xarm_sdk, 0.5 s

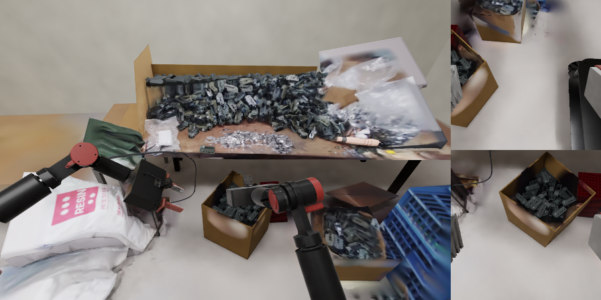R 583 -72 173, 69 13 -71, 18 -98 -1, 70. L 552 139 174, 6 -76 -65, -100 -9 1, 70. Base. Camera 103 0 726, 79 -1 -61, 0 -100 1
right.set_servo_cartesian([583.1, -71.9, 173.1, -179.1, -44.4, 9.6])
right.set_gripper_position(850)
left.set_servo_cartesian([552.2, 138.8, 174.4, 178.8, -49.5, -83.9])
left.set_gripper_position(850)
base.move(0.0, 0.0, 0.0)

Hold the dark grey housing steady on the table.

right.set_servo_cartesian([583.2, -71.8, 173.3, -179.1, -44.4, 9.6])
left.set_servo_cartesian([552.1, 138.9, 174.2, 178.7, -49.5, -83.8])
base.move(23.4, 9.3, -0.6)
